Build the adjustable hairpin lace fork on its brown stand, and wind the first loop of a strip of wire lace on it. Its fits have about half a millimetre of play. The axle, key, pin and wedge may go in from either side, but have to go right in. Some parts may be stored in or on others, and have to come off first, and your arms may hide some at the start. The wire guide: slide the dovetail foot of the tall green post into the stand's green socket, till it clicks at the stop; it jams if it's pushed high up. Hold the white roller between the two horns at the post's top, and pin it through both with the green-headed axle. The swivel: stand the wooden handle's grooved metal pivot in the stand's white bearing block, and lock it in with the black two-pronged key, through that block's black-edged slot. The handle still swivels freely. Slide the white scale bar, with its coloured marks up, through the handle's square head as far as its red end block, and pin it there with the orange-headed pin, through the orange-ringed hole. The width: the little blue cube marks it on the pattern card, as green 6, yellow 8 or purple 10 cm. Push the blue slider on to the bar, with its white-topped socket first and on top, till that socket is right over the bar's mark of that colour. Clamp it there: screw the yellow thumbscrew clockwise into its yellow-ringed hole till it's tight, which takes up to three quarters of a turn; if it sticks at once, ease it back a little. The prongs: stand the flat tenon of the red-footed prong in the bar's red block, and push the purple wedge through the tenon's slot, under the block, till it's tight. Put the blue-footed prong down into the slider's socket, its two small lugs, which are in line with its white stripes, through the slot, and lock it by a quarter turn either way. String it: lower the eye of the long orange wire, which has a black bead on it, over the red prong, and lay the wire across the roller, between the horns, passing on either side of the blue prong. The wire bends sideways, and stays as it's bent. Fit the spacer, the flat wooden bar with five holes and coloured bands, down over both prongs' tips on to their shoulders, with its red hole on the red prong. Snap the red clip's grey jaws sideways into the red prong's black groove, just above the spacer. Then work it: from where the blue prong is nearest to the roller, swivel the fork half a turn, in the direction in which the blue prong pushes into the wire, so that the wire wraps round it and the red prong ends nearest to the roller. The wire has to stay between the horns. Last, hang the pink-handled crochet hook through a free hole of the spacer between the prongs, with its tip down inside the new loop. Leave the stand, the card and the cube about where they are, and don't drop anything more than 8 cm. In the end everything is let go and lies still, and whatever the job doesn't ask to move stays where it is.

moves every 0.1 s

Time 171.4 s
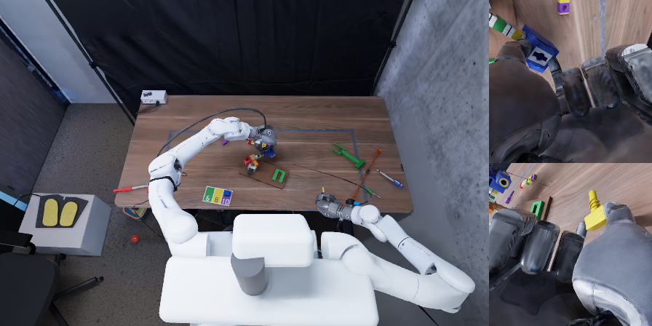C561 R589814379507540591597476503030e638714269 L521794433486596525585499553025e425722362

R475486517506493485490 L490502508499481500490
R474487517506493484490e503502520 L489502507499481500490
R474488518506493484490e502505524 L489502506500481500490
R472488519507493485490 L493502502500489499490
